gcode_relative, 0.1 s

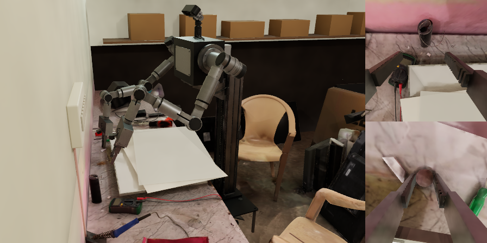R 620 -213 14, 17 2 -99, 11 -99 0, 26. L 663 380 211, 42 -6 -90, -15 -99 0, 62. Base. Camera 862 1667 843, -36 -87 -34, -92 38 0

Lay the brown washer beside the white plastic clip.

T1 G91 G1 X0.3 Y-0.1 Z0.5 A0.0 B0.0 C0.0 S0.0
T2 G91 G1 X0.0 Y0.0 Z0.0 A0.0 B0.0 C0.0 S62.2
